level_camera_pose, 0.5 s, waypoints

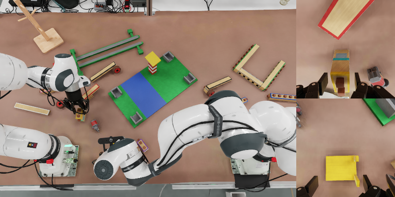R -182 999 72, -3 97 25, 99 0 12, 87. L -404 976 285, -3 87 -50, 100 0 -6, 53. Camera 1036, -1 94 35, 100 1 0
R455750268497597525599500512087 L399744321497587450600500494053

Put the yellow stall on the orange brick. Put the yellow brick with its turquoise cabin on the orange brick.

R454754269497597526599500512088 L399748319497587450600500494054
